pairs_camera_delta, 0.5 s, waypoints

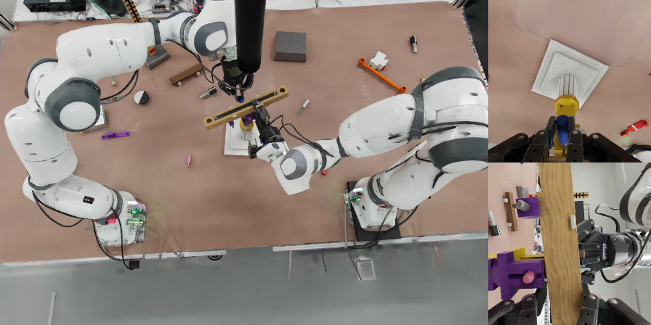R 40 -207 988, -40 -88 27, 0 -30 -96, 44. L -16 -248 1029, 15 61 78, 92 -38 12, 16. Camera 1164, 0 -29 -96

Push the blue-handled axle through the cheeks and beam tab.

R: position x=+0 y=+0 z=+0 rotation rx=+0.0 ry=+0.0 rz=+0.1 grip=+1 | L: position x=+5 y=+12 z=-5 rotation rx=-0.4 ry=-0.1 rz=-0.1 grip=-16
